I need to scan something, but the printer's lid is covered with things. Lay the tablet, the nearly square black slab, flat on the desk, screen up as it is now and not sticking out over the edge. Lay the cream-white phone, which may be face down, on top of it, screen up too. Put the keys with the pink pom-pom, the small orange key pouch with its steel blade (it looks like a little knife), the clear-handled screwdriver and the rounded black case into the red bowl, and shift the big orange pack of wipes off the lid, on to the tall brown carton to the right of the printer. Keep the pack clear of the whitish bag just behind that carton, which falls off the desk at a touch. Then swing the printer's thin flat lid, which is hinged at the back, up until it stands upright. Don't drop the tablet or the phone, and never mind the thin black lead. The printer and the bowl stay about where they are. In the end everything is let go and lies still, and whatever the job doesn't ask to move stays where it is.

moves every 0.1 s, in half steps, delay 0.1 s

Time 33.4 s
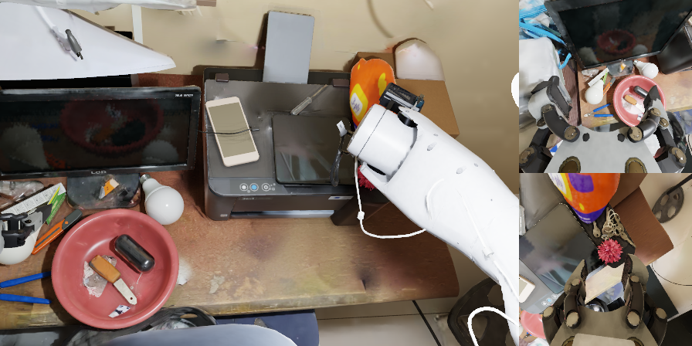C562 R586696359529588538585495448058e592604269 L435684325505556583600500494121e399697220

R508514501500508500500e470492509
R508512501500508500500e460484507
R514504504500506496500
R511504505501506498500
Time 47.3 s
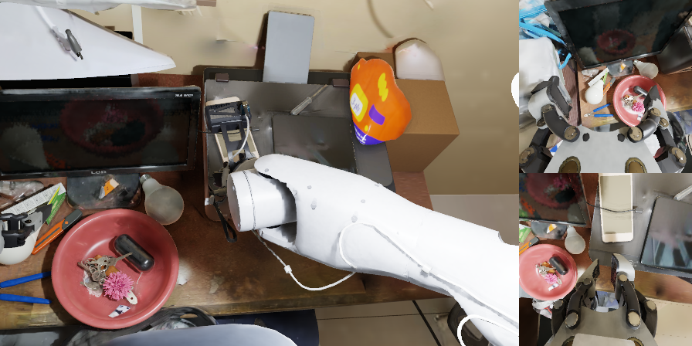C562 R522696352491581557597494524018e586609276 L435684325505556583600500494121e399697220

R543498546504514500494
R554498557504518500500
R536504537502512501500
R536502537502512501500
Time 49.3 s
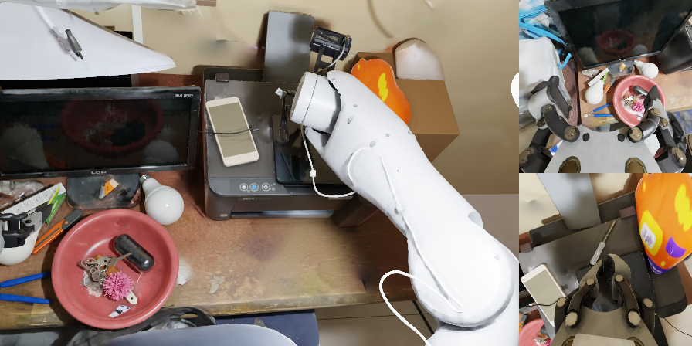C562 R561696395517577562597498475005e578625286 L435684325505556583600500494121e399697220

R515520526503510499495
R512522523500508500500
R509518519500506500500
R508514516
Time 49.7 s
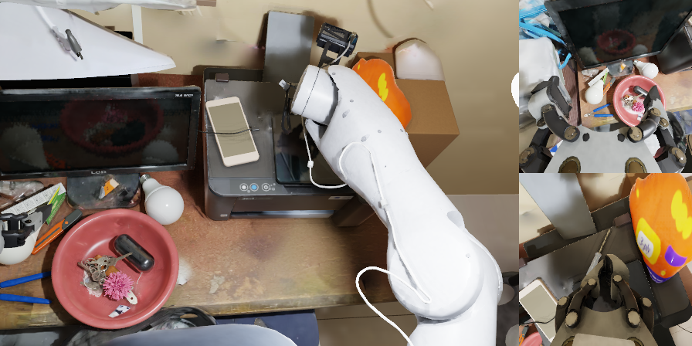C562 R563699400520576562595499470000e574630288 L435684325505556583600500494121e399697220

R508512512500504500500
R507508509
R505508509501504498500
R505508509
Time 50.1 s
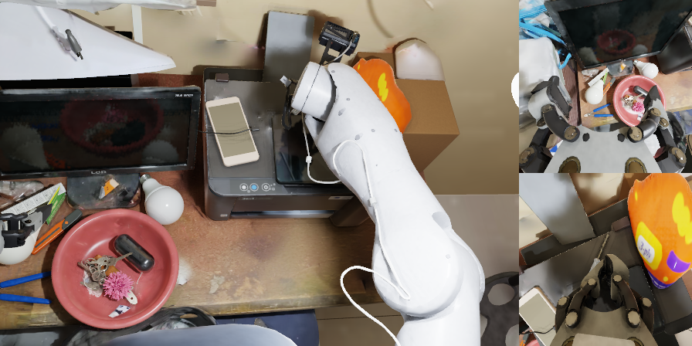C562 R564700402522576562595499467000e571634289 L435684325505556583600500494121e399697220

R505510509
R507508509500502500500
R505504504
hold
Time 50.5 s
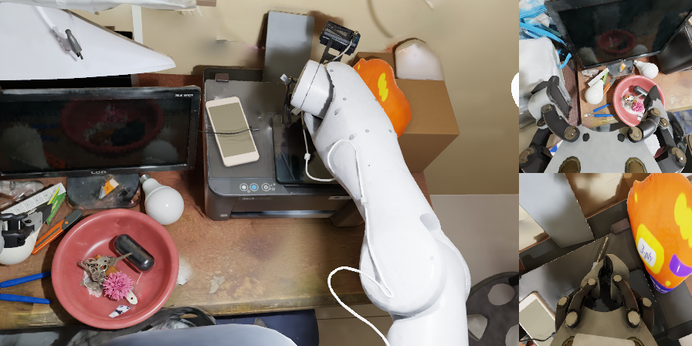C562 R565702403522576561594500466000e569637290 L435684325505556583600500494121e399697220

hold
hold
R502524505501502498500
R502548510
R498550504
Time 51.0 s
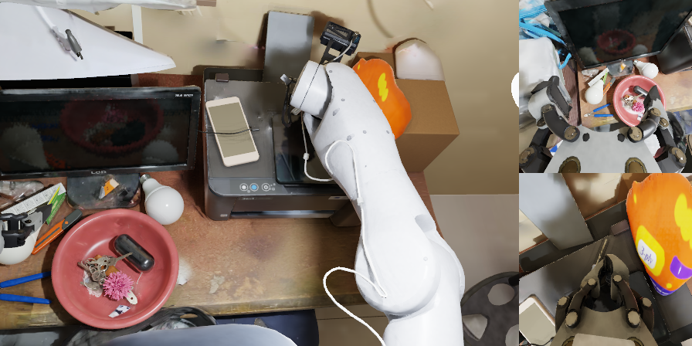C562 R566706405523575561594499465000e568639290 L435684325505556583600500494121e399697220

R500534500
R499514493
R498508484
R496508468497500503500
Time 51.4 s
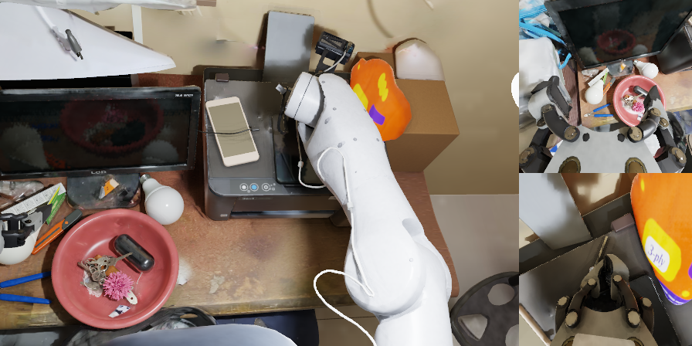C562 R566709404524575562594499465000e569641290 L435684325505556583600500494121e399697220

R495512455491500505500
R495514450487500505500
R494514452487500505500
R494512458488500503500
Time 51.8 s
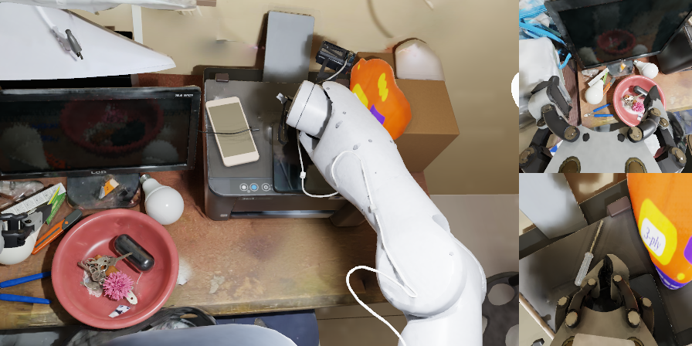C562 R565710396522578558594499466000e575635289 L435684325505556583600500494121e399697220

R496512472490500502500
R497512477492500503500
R497512475492500503500
R498512473492500503500
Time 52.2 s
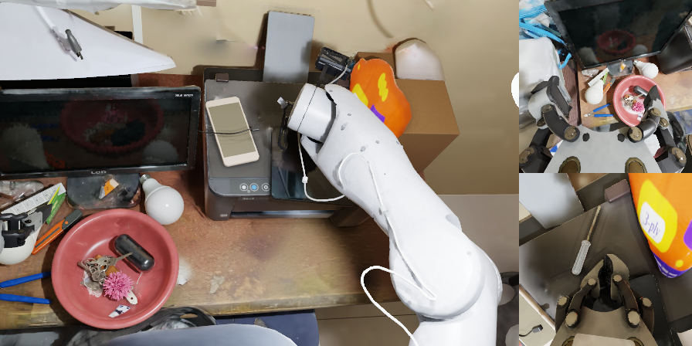C562 R564710392521581556594499466000e578632288 L435684325505556583600500494121e399697220

R497512477493500501500
R498512480493500501500
R496512479495500502500
R498512480495500502500
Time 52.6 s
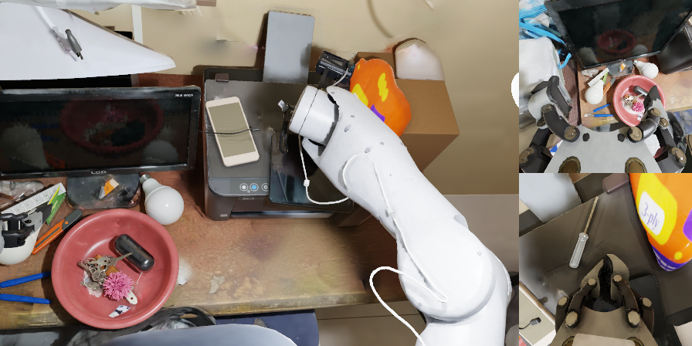C562 R564710390520582554594499466000e579631287 L435684325505556583600500494121e399697220

R498512480492502503500
R498512484493502501500
R498512488
R498512490
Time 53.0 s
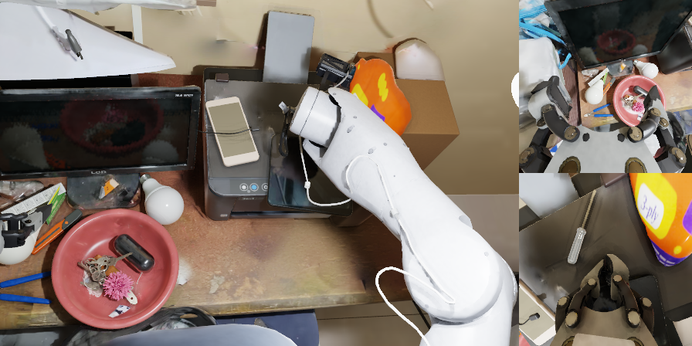C562 R564710388520583553594499466000e580630287 L435684325505556583600500494121e399697220

R498512490
R498510490
R498512490
R498512490
R498510490
R498490495
R498470499497498501500
R499454497506488492500
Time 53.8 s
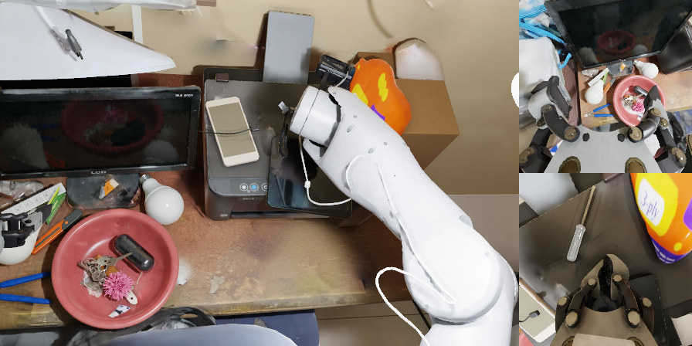C562 R564709387519584551594499466000e581628286 L435684325505556583600500494121e399697220

R502450490511478483500
R499460478510472481500
R500462474511472479500
R500472470511470479514
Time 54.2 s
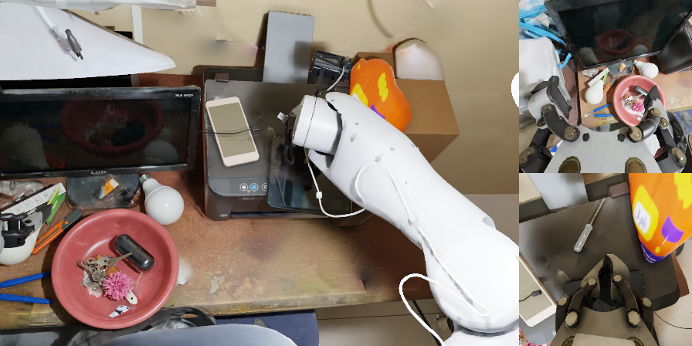C562 R563700384520576561598487483000e585620282 L435684325505556583600500494121e399697220

R499480467511470479507
R498488464511472479507
R496492464510470481500
R497496462510470481505
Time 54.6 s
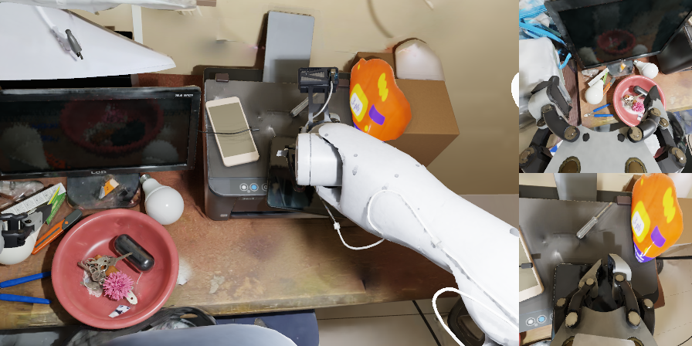C562 R562697377517568572596473504008e590613277 L435684325505556583600500494121e399697220

R498496462511472479500
R495496461511472479506
R497494462511472479505
R498494462511472479507
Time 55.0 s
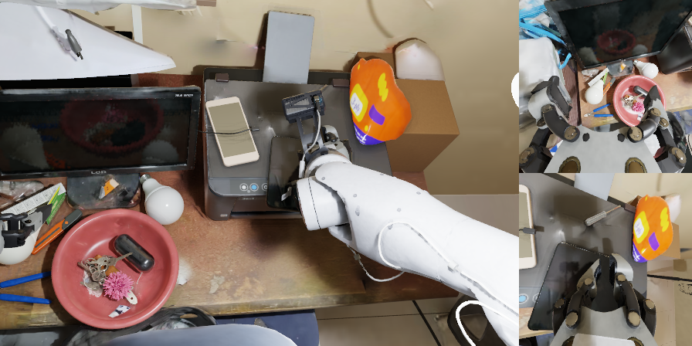C562 R560697370510559580588457521015e593609272 L435684325505556583600500494121e399697220

R498496462511472479505
R498496462511472479507
R498496462511472479505
R498494462511472479507
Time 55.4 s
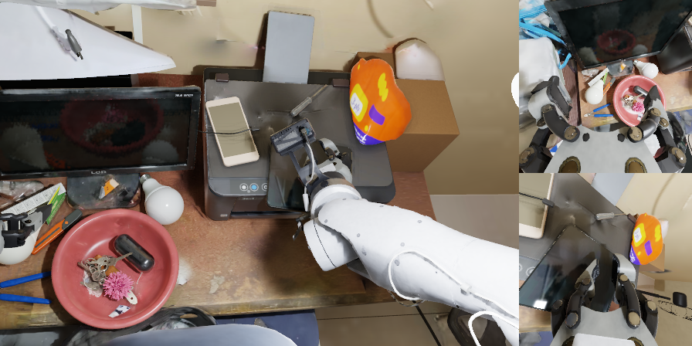C562 R559696363500551586574442534023e594605269 L435684325505556583600500494121e399697220

R498496462511472479505
R498496464511472479507
R497496462512472477505
R497494462512472477507
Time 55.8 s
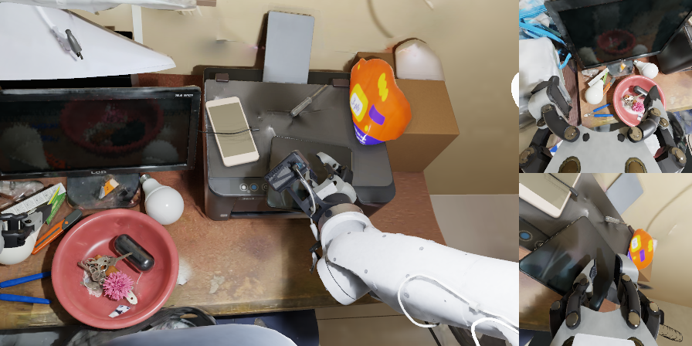C562 R558695355489544589556429542031e593601266 L435684325505556583600500494121e399697220

R497496462511472479505
R500496465511472479507
R500498465512472477505
R500502465516476478507
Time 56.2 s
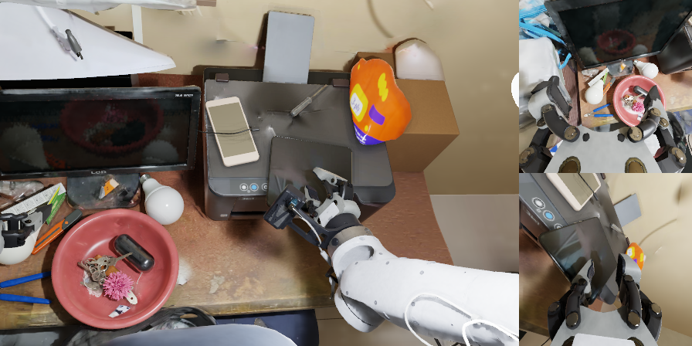C562 R556694348476539589534418545039e590598265 L435684325505556583600500494121e399697220

R498510464517480479505
R498524464519486480500
R498532464522488479500
R501538466528494486500e681642483
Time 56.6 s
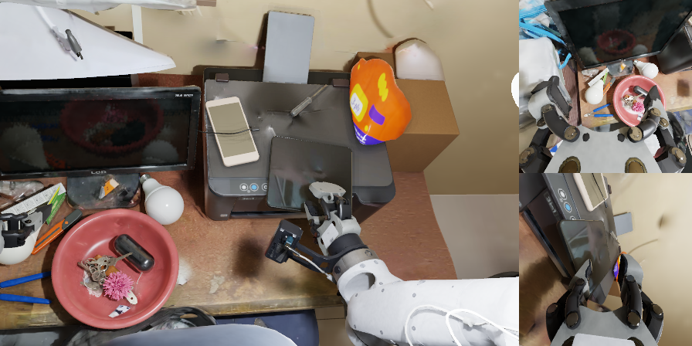C562 R555697341470532590515409538044e593603266 L435684325505556583600500494121e399697220

R503534467540498487500e669672485
R508534466547502485500e649690482
R513530469551504487500e613682489
R519526471550508489500e588670487
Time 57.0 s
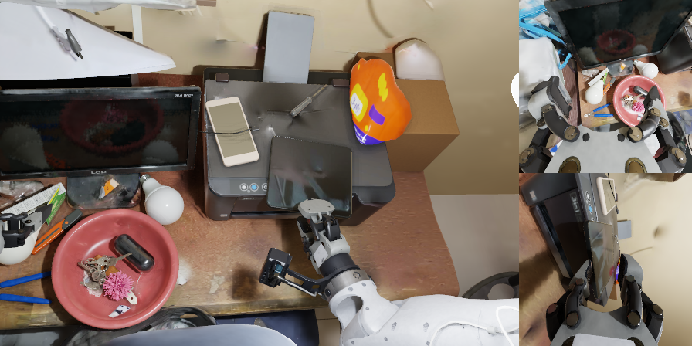C562 R553703337466523591505404526044e610620266 L435684325505556583600500494121e399697220

R523518477542510494500e569638479
R524520484532510496500e553616477
R524524490520508498500e538588477
R517526496507506499500
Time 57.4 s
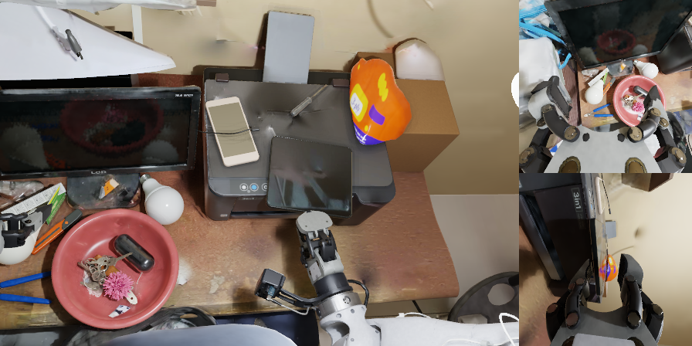C562 R555706334470505595502400505044e619639265 L435684325505556583600500494121e399697220

R506518500505502498500
R501514503505500498500e513536484
R499514502505500498500e517540479
R506512500505502498500
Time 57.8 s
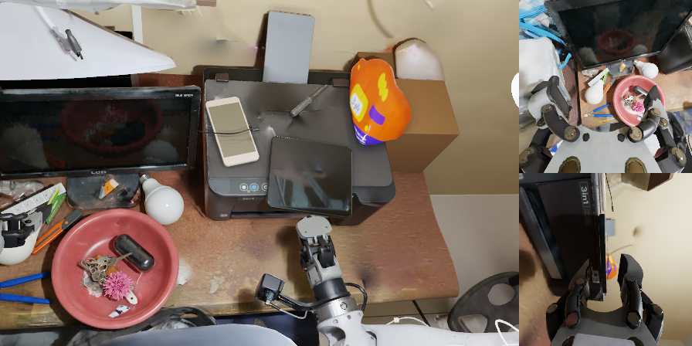C562 R555709334470501595500400501044e621646263 L435684325505556583600500494121e399697220

R504512500
R502506501e507518490
Re507514488
R504500502
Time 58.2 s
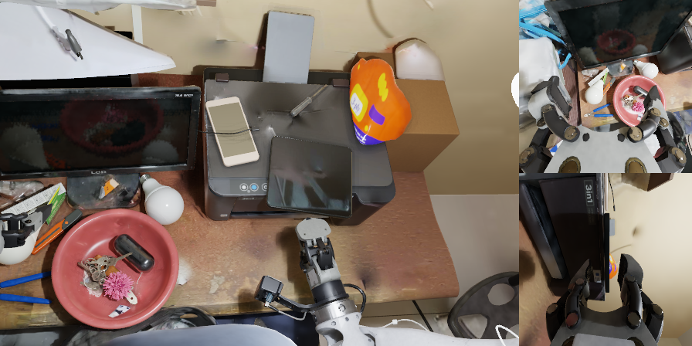C562 R555710334470500595499400500044e623650261 L435684325505556583600500494121e399697220

hold
hold
hold
R502498520
R504498536502500501500
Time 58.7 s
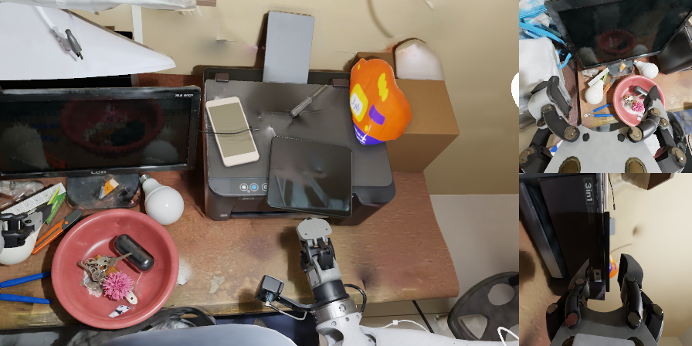C562 R556711335471501596499400501044e623651260 L435684325505556583600500494121e399697220

R503492540e502512496
R501494533e507518488
R508498516
R505500513
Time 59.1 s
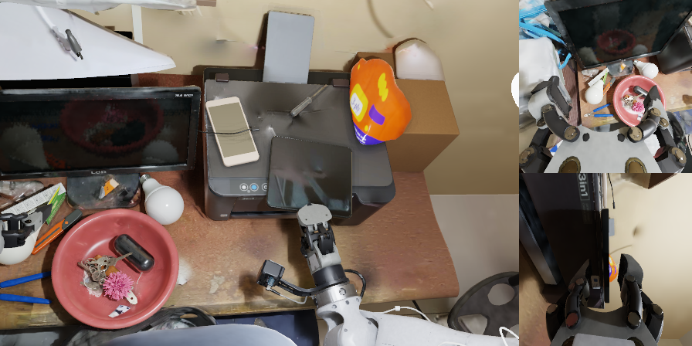C562 R556710342470499595499400499044e623652260 L435684325505556583600500494121e399697220

R502500516
R500498515e504516491
R499498513e508518486
R506502511
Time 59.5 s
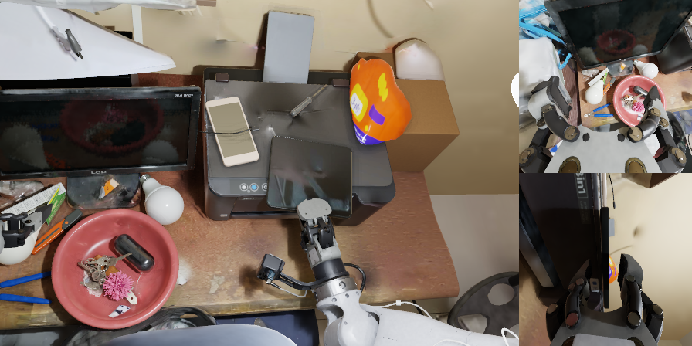C562 R556710344470499595499400499044e623653260 L435684325505556583600500494121e399697220

R503502512
R502500512
R501498509e503512493
R500498506502500501460e504512491
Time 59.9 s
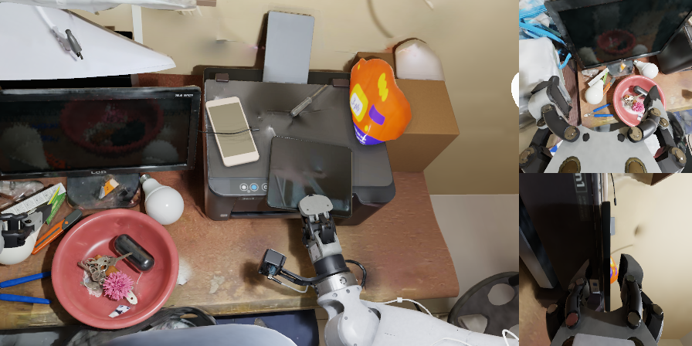C562 R556710347470500595499400499044e624654259 L435684325505556583600500494121e399697220

R504500502502500501460
R503502499500500500470
R502500501500500500489
R502500501500500500490
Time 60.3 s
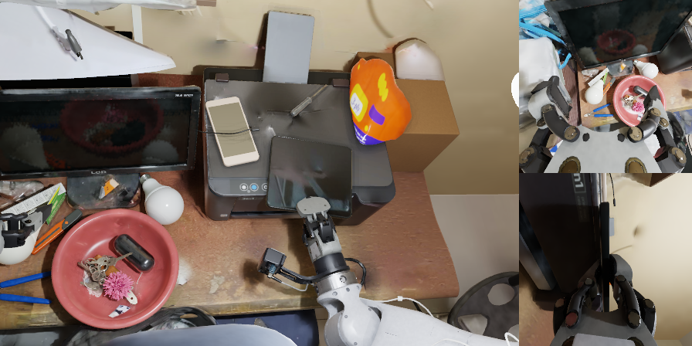C562 R556710347470499595499400499011e624656258 L435684325505556583600500494121e399697220

R502500501500500500490
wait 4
R502486496506502500490
R501470492513502499490
R495466476513496501490
R493470465510494502490
R497480446506494502490e528508449
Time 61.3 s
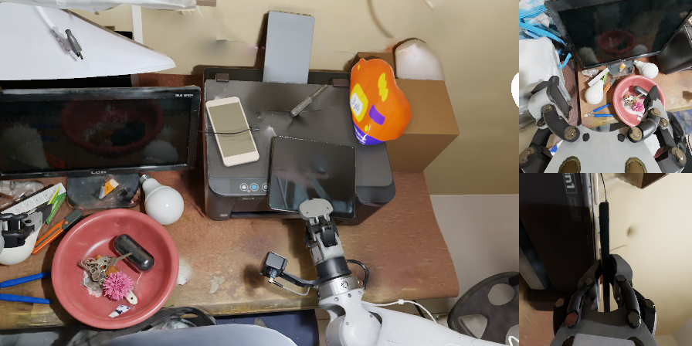C562 R556706342469493595498400492011e626656254 L435684325505556583600500494121e399697220

R498486432502492501490e531508437
R502492444499494502490
R501494446501494503490
R496496433502490501490
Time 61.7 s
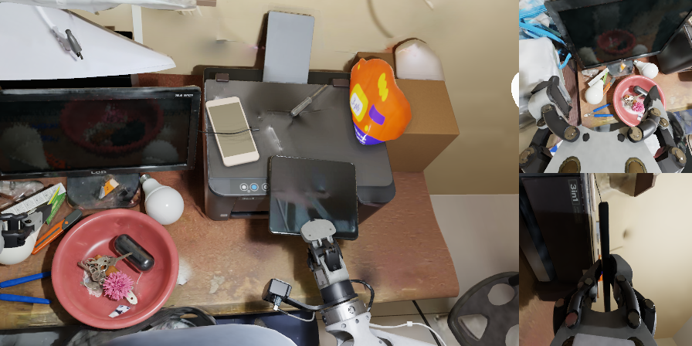C562 R556704331464492593499400491011e631656245 L435684325505556583600500494121e399697220

R497500440499492502490
R499512445499494502490
R495520439499494502490
R494520456
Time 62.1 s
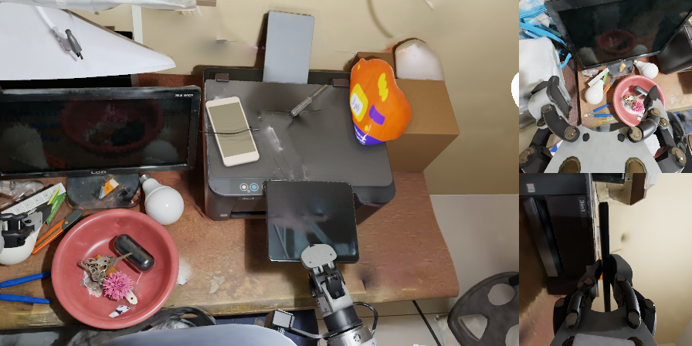C562 R556707318459493591499400491011e632657240 L435684325505556583600500494121e399697220

R493530465499496502490
R490542461e493526512
R490540467e492524508
R489544476
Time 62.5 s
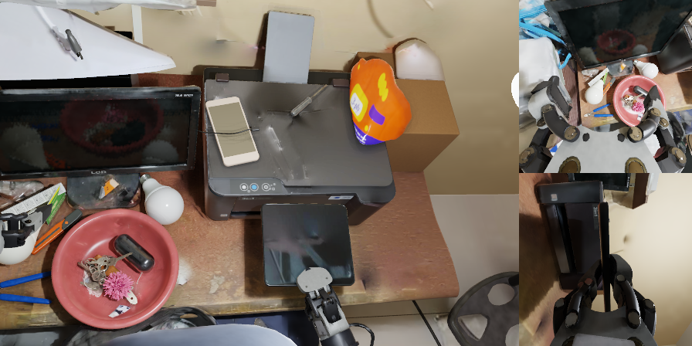C562 R555715311458494591499400492011e631660241 L435684325505556583600500494121e399697220

R488552477
R484554476
R483556478
R485560479e480552507
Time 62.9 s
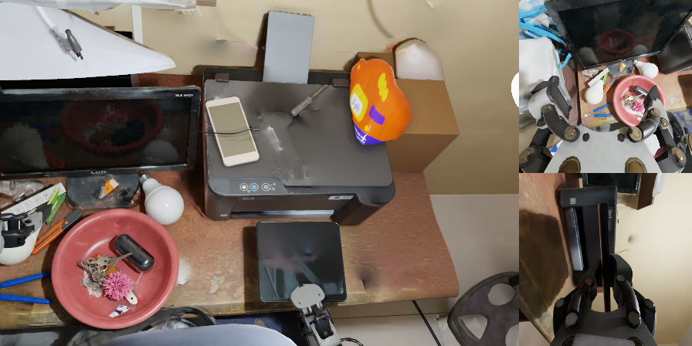C562 R554726307458493591499400492011e628668245 L435684325505556583600500494121e399697220

R486554481e485548494
R491556485
R493562491
R490552493
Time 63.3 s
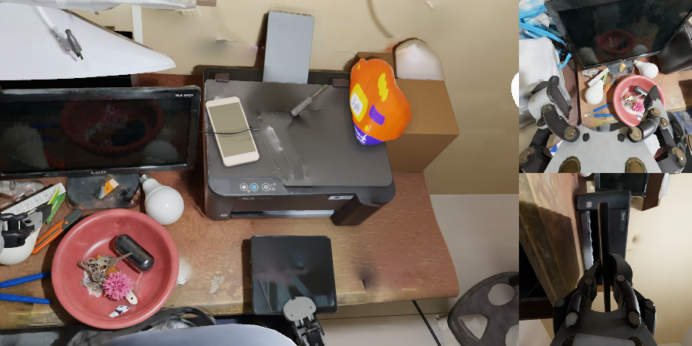C562 R554739304458493591499400492011e624677246 L435684325505556583600500494121e399697220

R488544497e486540481
R491540501e489540474
R500538500
R496530498
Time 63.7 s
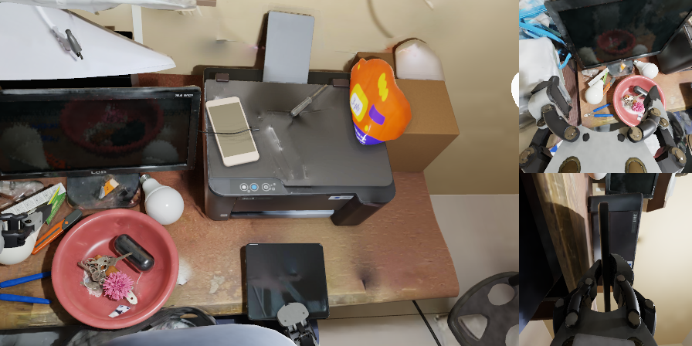C562 R553748304458493590499400492011e621684244 L435684325505556583600500494121e399697220

R493520501
R493510501e500518470
R497510501e501516468
R502510501
